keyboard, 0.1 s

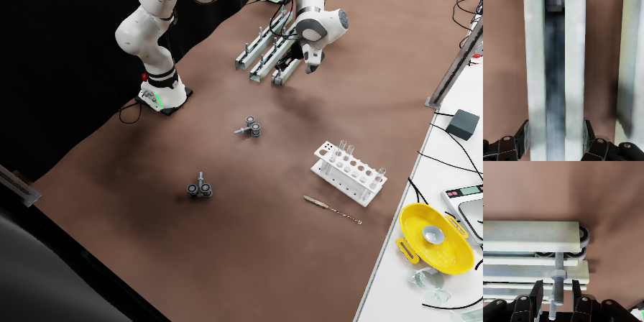R 116 782 1079, -57 74 35, -52 2 -86, 35. L 313 844 1396, 0 100 0, -85 0 53, 57. Camera 870, -5 81 58, 100 7 0

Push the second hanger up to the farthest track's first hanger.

R> d2 f3 w3 x1 L> x27
